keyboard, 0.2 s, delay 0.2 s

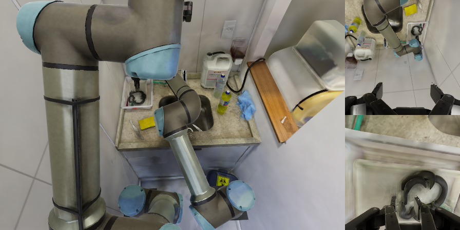R -271 982 867, -16 99 -3, 19 0 -98, 36. L -37 273 489, -8 71 70, -100 -10 -2, 88. Camera 1062, -1 84 55, 100 2 0

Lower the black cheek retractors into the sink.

R> a1 f8 s1
